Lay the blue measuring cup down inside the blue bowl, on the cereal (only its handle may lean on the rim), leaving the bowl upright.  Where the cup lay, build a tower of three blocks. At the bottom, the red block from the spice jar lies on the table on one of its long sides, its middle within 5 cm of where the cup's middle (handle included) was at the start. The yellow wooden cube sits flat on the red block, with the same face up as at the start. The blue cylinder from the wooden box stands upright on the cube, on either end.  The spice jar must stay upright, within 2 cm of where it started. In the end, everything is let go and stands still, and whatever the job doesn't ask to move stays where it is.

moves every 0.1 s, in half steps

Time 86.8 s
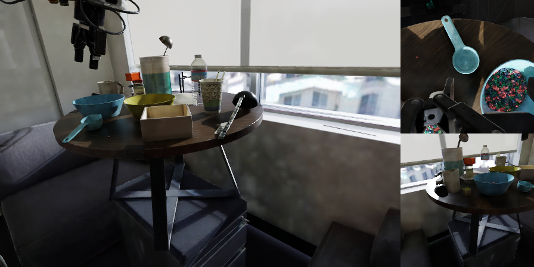C521 R415513415470595496427479565089e367441319

R496516492501494496465
R493532485503488491465
R487558472505480485469
R482576460508472477479
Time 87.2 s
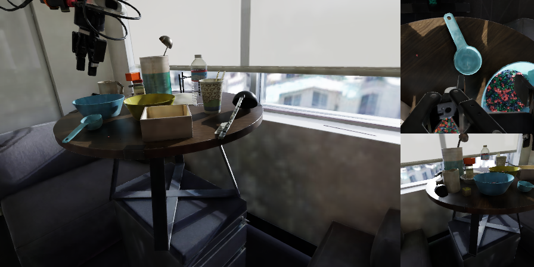C521 R415517414473596496423481561059e366441318

R480564459507476479490
R477566452509474475500
R477568450511472474500
R481560453511474476500
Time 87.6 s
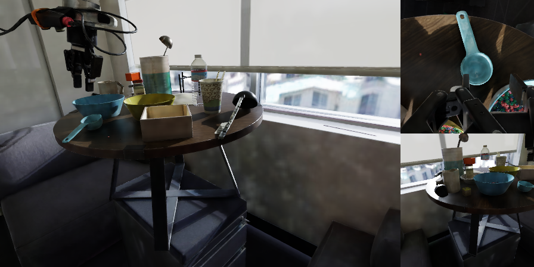C521 R413528410482598495415487550054e362442312

R481558453510474478500
R483552458509476480500
R486546461509478480500
R489532471507484486500
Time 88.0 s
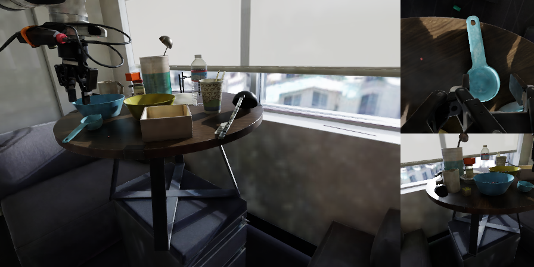C521 R410536405490599497409492541054e358443306

R492526474507486486500
R495522477507488487500
R495520479507488487500
R494518481506488489500
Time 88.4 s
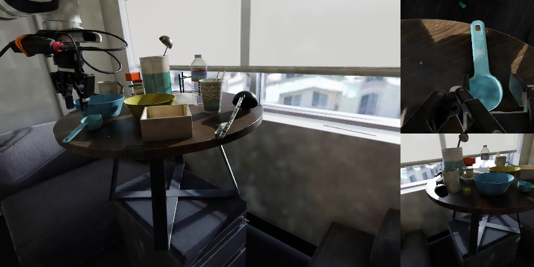C521 R409540403494600498407495537054e356444303

R495514483504490489500
R497512484504490489500
R497512484506490489500
R496514486506490489500
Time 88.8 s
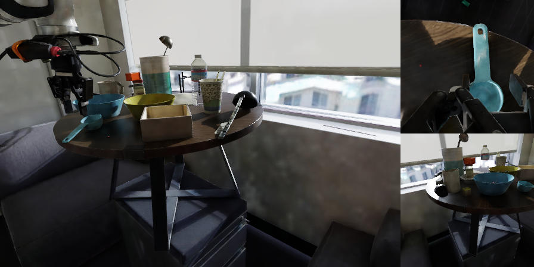C521 R409543402496600498406497534054e355444301

R498510487505490491500
R498504489505492493500
R499498491502494494500
R500496494502496494500
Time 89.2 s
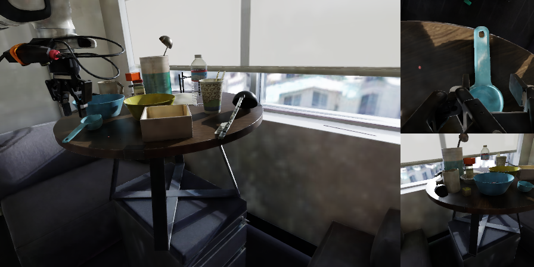C521 R408544401498600499405498532054e354445300

R502496494502496494500
R502496494502496494500
R502496494504496495500
R502496494504496495500
R502496494504496495500
R502496494504496495500
R500496494502496494500
R500498494
R499498496
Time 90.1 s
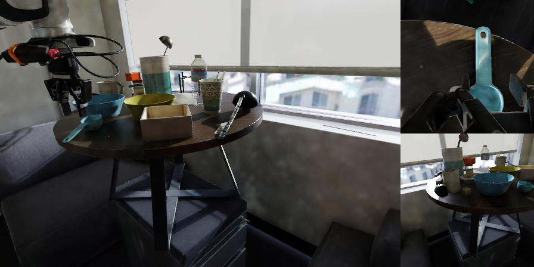C521 R408543400499600500405499531054e353445299

hold
hold
hold
hold
R499520497
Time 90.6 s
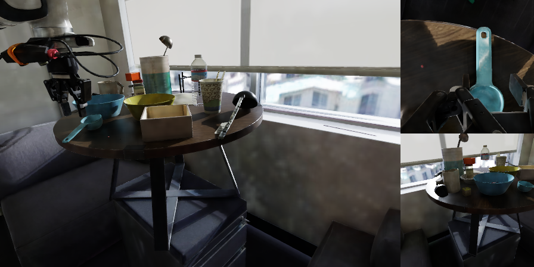C521 R408543400500600500405500531054e353445298

R499540497
R498558495
R499566496
R501558498
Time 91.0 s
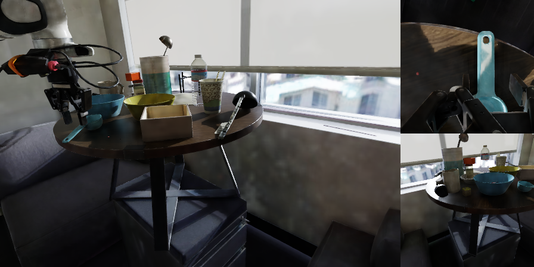C521 R408550399501600501405500531054e353445299

R501550503
R502536505
R502528505
R502518505
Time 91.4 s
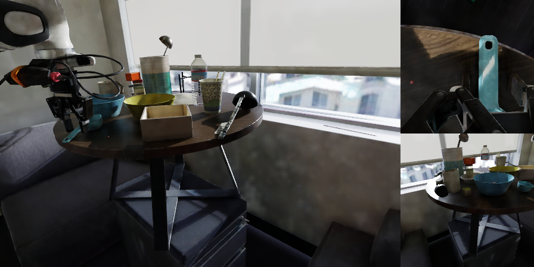C521 R408555399501600501405501531054e354445300

R502514505
R504510506
R504508506
R504508506499500502460
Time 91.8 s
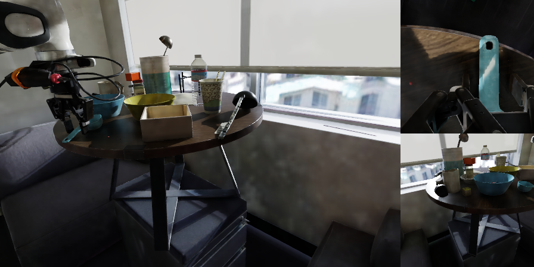C521 R408556399501600501405501531052e354445301

R502508505499500502460
R502508505499500502460
R502506505499500504460
R502506505497500503471
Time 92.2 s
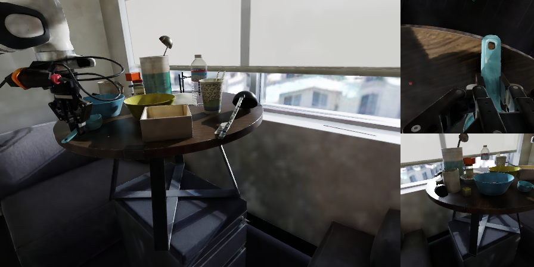C521 R408556399501600501405501530022e354445301

R502506505497500503478
R502506505497500503478
R502506505497500503478
R502506505
R502506505
R502506505
R501506503
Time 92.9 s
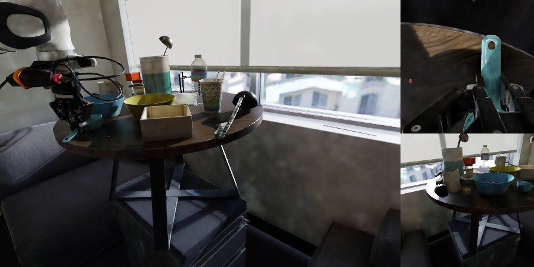C521 R408556400501600501405501530022e355444301

R500494500
R499482497
R499452497
R499424496
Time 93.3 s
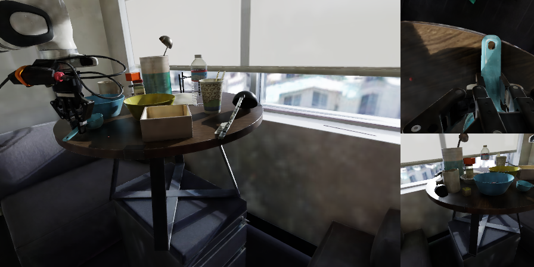C521 R408555400500600499405500530022e355444302

R499398497
R498382495
R497406490
R496434488
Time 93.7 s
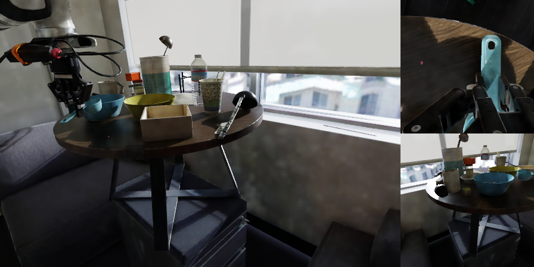C521 R409543402500600499405500530022e354445300

R495464485
R493478485
R493482485
R495482485
R495482485
R495482485
R495482485
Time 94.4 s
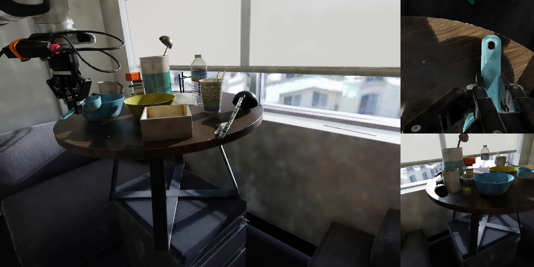C521 R409541401499600499405500530022e354445299

R495482485
R494482487
R494486492
R496492494
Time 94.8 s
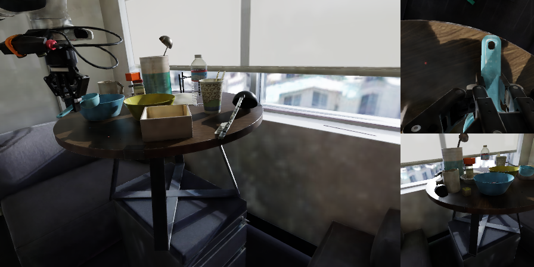C521 R409539400500600499405500530022e353446297

R497500497
R497504497
R497504497
R497504497
R497504497
R497504497
R496504499
R496504499
R498504499
R498504499
hold
R497478501495502502490
R496452505488502504490
